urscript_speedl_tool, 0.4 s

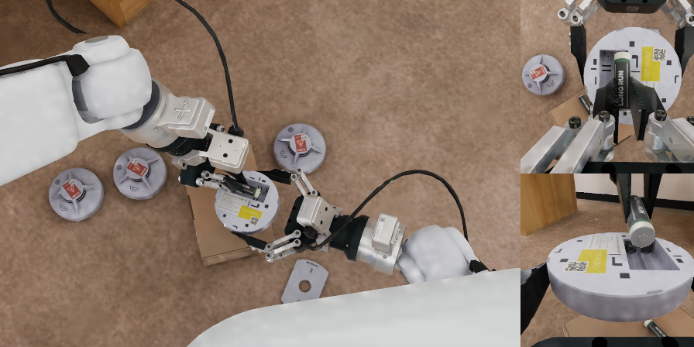R -27 976 261, -92 17 35, 36 0 93, 97. L -28 935 274, 45 88 -16, -35 0 -94, 13. Camera 1192, 0 95 30, 100 0 0

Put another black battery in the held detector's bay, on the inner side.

speedl(in_tool([0.000, 0.000, 0.001, 0.00, 0.00, 0.00]), a=5) # right
rq_move(109) # right
speedl(in_tool([0.000, 0.001, 0.001, 0.00, 0.00, 0.00]), a=5) # left
rq_move(255) # left
